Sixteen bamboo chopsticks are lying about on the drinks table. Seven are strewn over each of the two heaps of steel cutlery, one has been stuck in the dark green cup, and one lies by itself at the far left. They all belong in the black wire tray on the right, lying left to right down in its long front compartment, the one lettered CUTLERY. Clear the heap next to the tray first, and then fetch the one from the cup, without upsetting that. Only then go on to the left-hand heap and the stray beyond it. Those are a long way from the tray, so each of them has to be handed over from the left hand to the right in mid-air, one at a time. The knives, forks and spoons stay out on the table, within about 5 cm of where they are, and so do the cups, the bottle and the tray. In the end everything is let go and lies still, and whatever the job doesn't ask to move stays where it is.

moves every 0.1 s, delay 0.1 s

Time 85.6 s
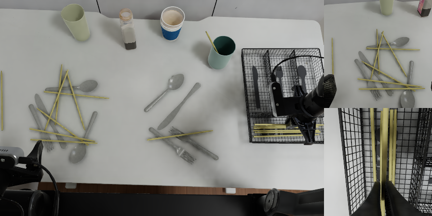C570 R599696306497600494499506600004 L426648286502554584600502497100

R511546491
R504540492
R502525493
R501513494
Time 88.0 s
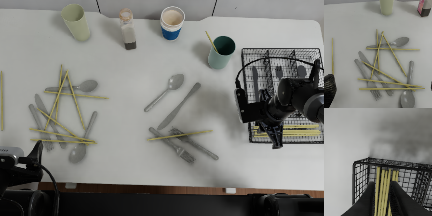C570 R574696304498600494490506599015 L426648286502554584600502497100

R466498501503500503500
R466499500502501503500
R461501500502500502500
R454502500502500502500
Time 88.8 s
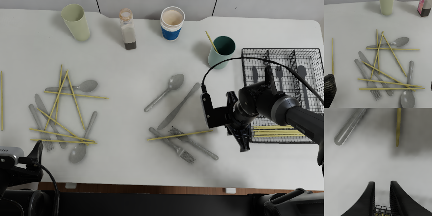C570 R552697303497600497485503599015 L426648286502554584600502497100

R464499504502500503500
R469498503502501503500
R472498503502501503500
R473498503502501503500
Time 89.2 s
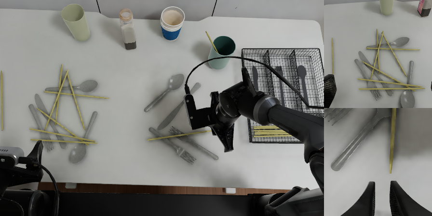C570 R543698304496600498482501598015 L426648286502554584600502497100

R475498503501501503500
R478497503
R481497502
R483497501
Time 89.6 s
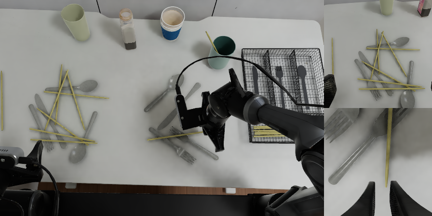C570 R537698304496600499482500598015 L426648286502554584600502497100

R483497501
R483497501501501502500
R484497501
R488497501
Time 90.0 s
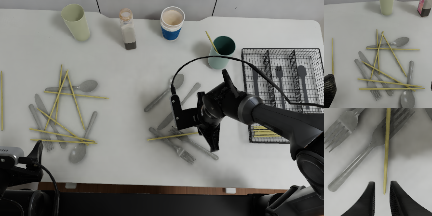C570 R534699304495600499482500598015 L426648286502554584600502497100

R490497502
R492496503
R492496503
R492496503
R493496502
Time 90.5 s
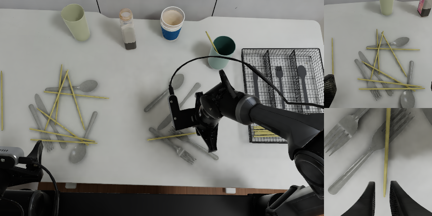C570 R533699304495600499482500598015 L426648286502554584600502497100

R494497501
R496498500
R498499500
hold
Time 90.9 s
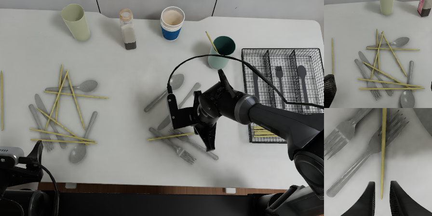C570 R531698305494600500482499598015 L426648286502554584600502497100

hold
hold
R499515501500500500506
R499530502501501501506
R499540502
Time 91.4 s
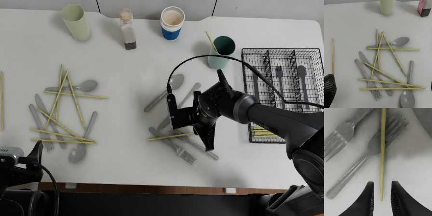C570 R531700305494600500483499598018 L426648286502554584600502497100

R501544500
R502529499
R503515499
R503505498
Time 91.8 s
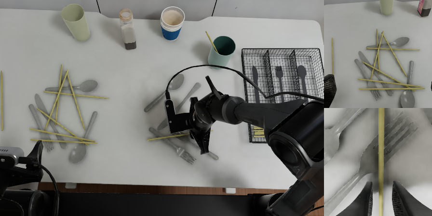C570 R530711306493600501484498599020 L426648286502554584600502497100

R503503498
R504503497
R504503497
R504503498
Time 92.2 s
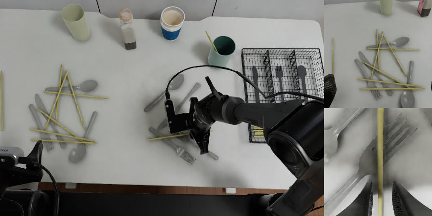C570 R530712306493600502484497599020 L426648286502554584600502497100

R502502499
R501501500500500499481
R501500500500500500481
R501500500500500500494
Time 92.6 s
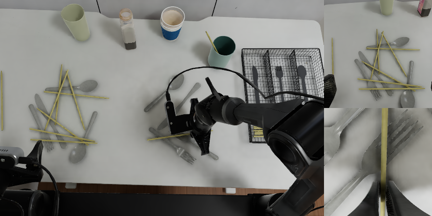C570 R530712305493600501483498599005 L426648286502554584600502497100

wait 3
R501495500
R501491500
R501479500
R500468500
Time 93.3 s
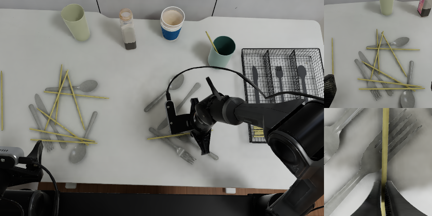C570 R531711305493600501484498599004 L426648286502554584600502497100

R499459501
R497454503
R497466503
R498480502
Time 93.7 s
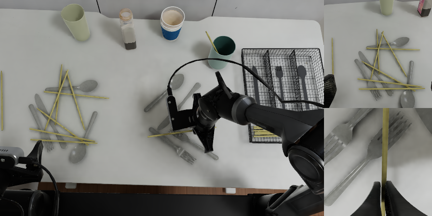C570 R531701305493600500483498599004 L426648286502554584600502497100

R498490502
R497493503
R497493503
R497493504
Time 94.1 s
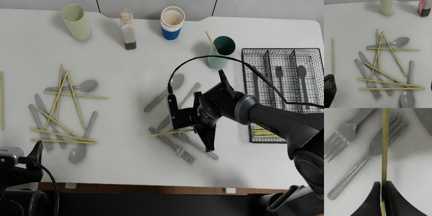C570 R531699305493600500484499599004 L426648286502554584600502497100

R497494503
R498496502
R499498501
hold
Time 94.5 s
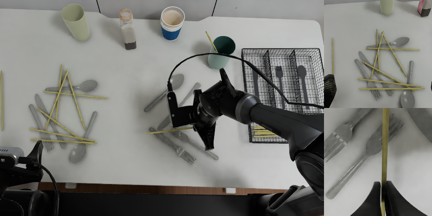C570 R531697306493600501484498599004 L426648286502554584600502497100

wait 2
R512499501499500500498
R525499501
R538499501498501499498
R545501499496502498498
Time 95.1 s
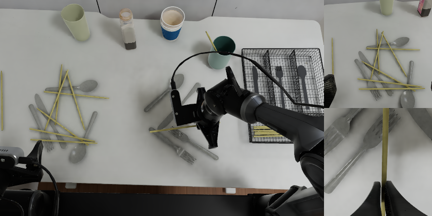C570 R534696307492600502484497599004 L426648286502554584600502497100

R547501499495502498498
R532502497496502499498
R532502497496502499498
R536501497496502499498
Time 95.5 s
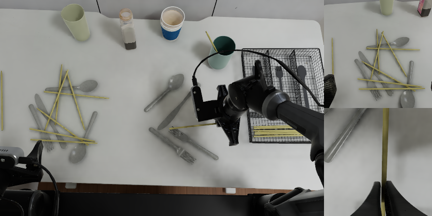C570 R548695308494600500486499599004 L426648286502554584600502497100

R543501497495502499498
R533501496496501499498
R533502496496501499498
R537501496496502499498
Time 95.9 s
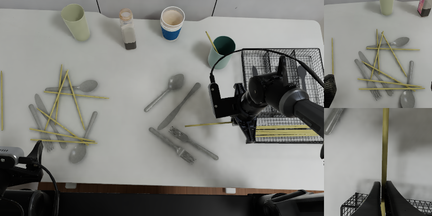C570 R559694308495600497489502599004 L426648286502554584600502497100

R544501496495502499498
R533502495495501499498
R533501496496501499498
R537500499496501499498
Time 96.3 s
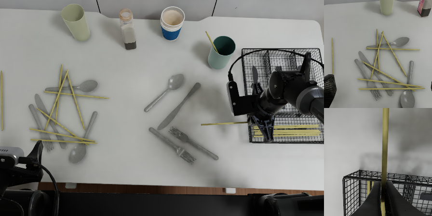C570 R571694308496600494492506600004 L426648286502554584600502497100

R544500501496502499498
R533501500496501499498
R533502498496500499498
R536503498495501499498
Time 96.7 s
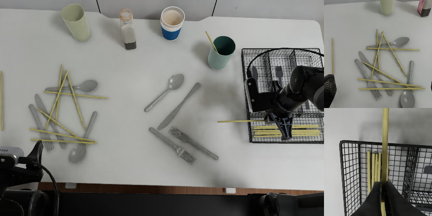C570 R582693309497600493495507600004 L426648286502554584600502497100

R543503499495501499498
R532503498495501500498
R532505497495501500498
R536507497495501500498
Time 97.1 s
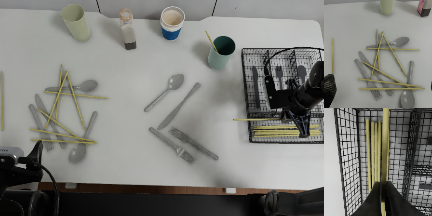C570 R594692309498600490497510599004 L426648286502554584600502497100

R543508498495501500498
R532507497495500500498
R528516495496500500498
R527525493496500501498
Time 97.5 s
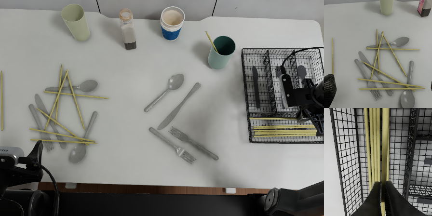C570 R606694310499599487499513599004 L426648286502554584600502497100

R530530494497500501498
R521537494
R511543494
R504538493
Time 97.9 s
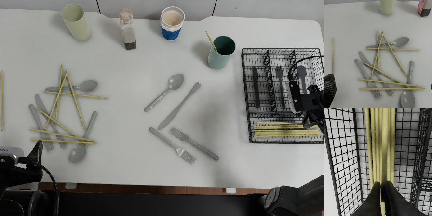C570 R613702308499599485500515599004 L426648286502554584600502497100

R501525492
R500514493
R500508493
R499508492
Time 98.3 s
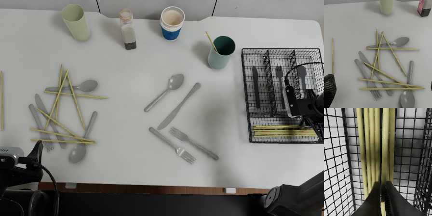C570 R614708308499599486500514599004 L426648286502554584600502497100

R499508492
R499507492
R499505494498500501514
R499503497499500501512
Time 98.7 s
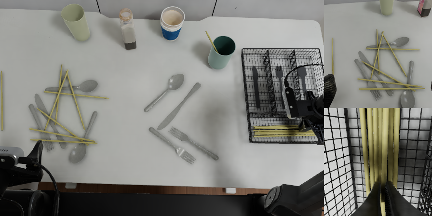C570 R614709307498599485500515599005 L426648286502554584600502497100

R500487501499500500507
R500471504
R493457510505500498500
R487447517512499495500
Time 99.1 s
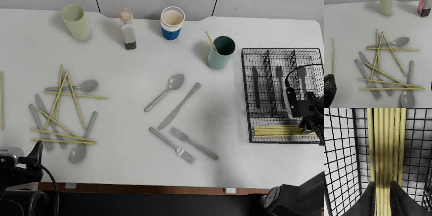C570 R614706306498599484500516599014 L426648286502554584600502497100

R478455520517502493518
R472466518520505494518
R467476517522508496509
R466480520524509497500
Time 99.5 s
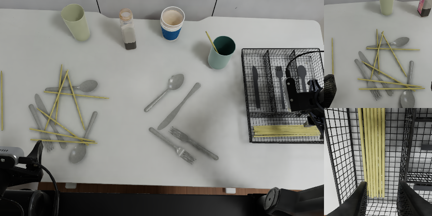C570 R609693311506600499500501600032 L426648286502554584600502497100

R464480523526510500500
R463481523526510502500
R461481523526510505500
R460481523525509507500
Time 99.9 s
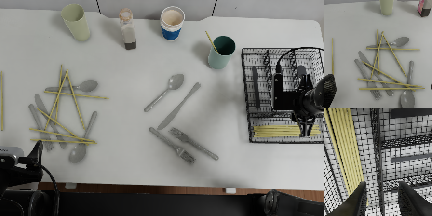C570 R598688317510597524507475597032 L426648286502554584600502497100

R459481524525509510500
R459480524524509512500
R459480524523509514500
R458479523523509516500
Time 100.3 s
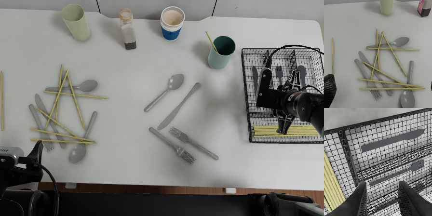C570 R585684323506589546517454587032 L426648286502554584600502497100

R458479523521508518500
R458478523520508519500
R459477524518508521500
R459477524517508522500
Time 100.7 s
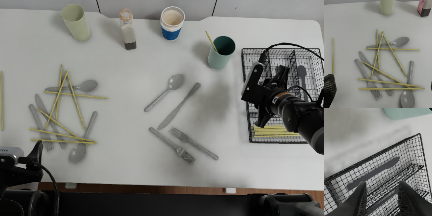C570 R573680330496578563531441575032 L426648286502554584600502497100

R459479525516508523500
R460482526514508524500
R462484527511508525500
R463484528510508526500
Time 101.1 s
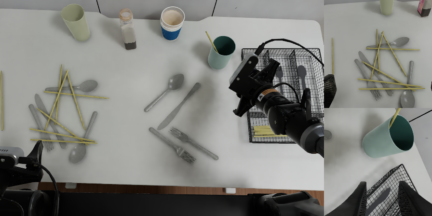C570 R560676337486564575550439562032 L426648286502554584600502497100

R465483531510507525500
R469481532510506523500
R475482527509505518500
R480484524507503514500
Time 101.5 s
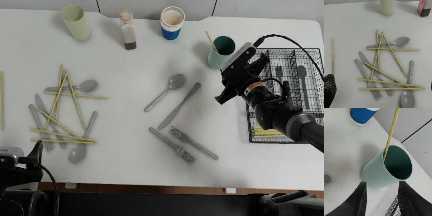C570 R551674346479554581568448552032 L426648286502554584600502497100

R484487522506503511500
R487488521505503510500
R488488518505502509500
R490488515505502508500
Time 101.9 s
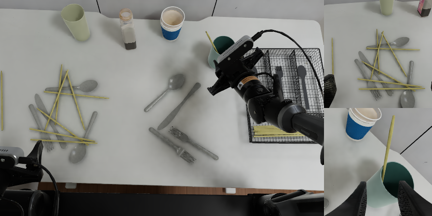C570 R548673351476549584574453548032 L426648286502554584600502497100

R490488514504502507500
R490488513504501506500
R490488514504501506500
R491488513504501506500
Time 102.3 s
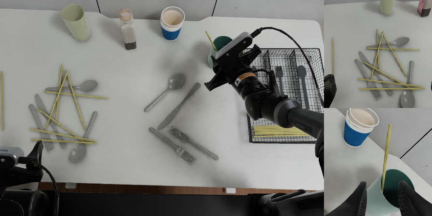C570 R546673354475547585576455547032 L426648286502554584600502497100

R492488510504501505500
R493489508504501504500
R494489506503500504500
R495489506503500503500
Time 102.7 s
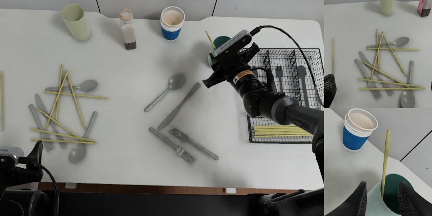C570 R545673356475545586577456546032 L426648286502554584600502497100

R495489506503501504500
R495489506503501503500
R496491504503501503500
R498494503
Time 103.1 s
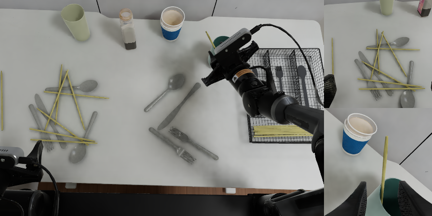C570 R544671357474543586578456545032 L426648286502554584600502497100

R500497501
hold
hold
hold
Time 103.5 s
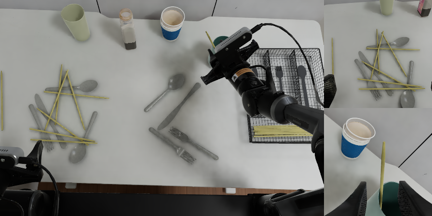C570 R544670357474542587579457544032 L426648286502554584600502497100

R496505511
R493510521
R491514529
R490515530
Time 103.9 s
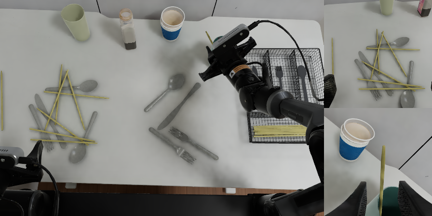C570 R543672362474542587579457544032 L426648286502554584600502497100

R494510520
R497505509
R500502503
R500501501
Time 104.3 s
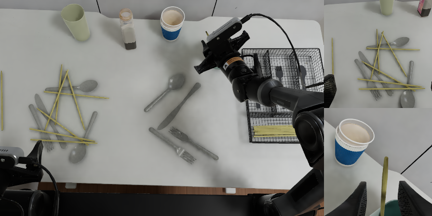C570 R541675368474542587579457544032 L426648286502554584600502497100

hold
hold
R500500500499500500468
R500500500499500500468
R500501500499500500484
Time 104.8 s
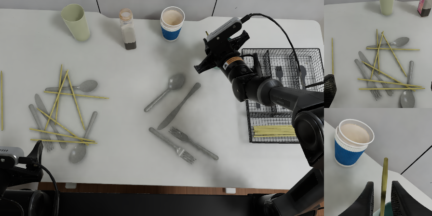C570 R541675368474542587579457544011 L426648286502554584600502497100

R501502499
R501502499
hold
R501488500
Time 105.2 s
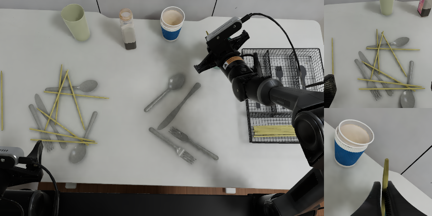C570 R541675368474542587579458544004 L426648286502554584600502497100

R500475500
R500452500
R500433502
R499426502
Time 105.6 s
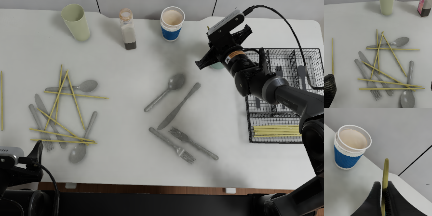C570 R541667368474544586579459545004 L426648286502554584600502497100

R499427500
R499453498
R499477497
R499493497
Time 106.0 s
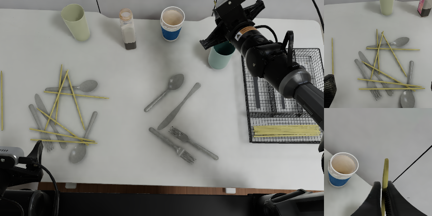C570 R541647370475543587580459544004 L426648286502554584600502497100

R499496498
R498495498
R498494499
R499494499
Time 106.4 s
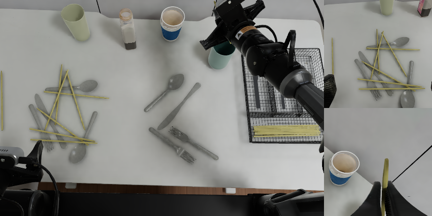C570 R541647369474544586580459544004 L426648286502554584600502497100

R500495499
R500497500
hold
hold
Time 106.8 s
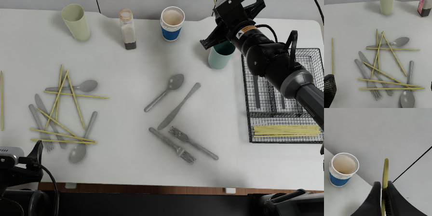C570 R541646369474543587579458544004 L426648286502554584600502497100

hold
R506502492500500499498
R513503483499501497498
R522509474497500492498
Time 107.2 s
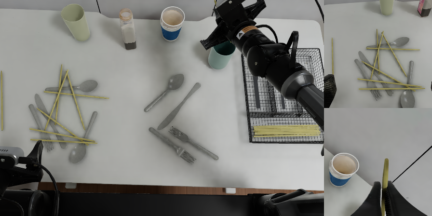C570 R541646368474543587579458544004 L426648286502554584600502497100

R527514469495498487498
R527516472494498486498
R527520471493497485498
R528523469492497483498
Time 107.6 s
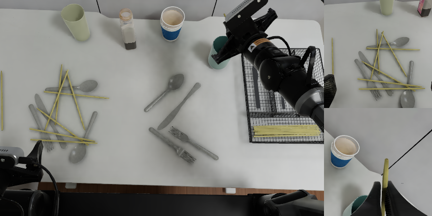C570 R547647359477548585574452547004 L426648286502554584600502497100

R526523471492497484498
R527524471491497483498
R528526470490497483498
R525524473491497485498
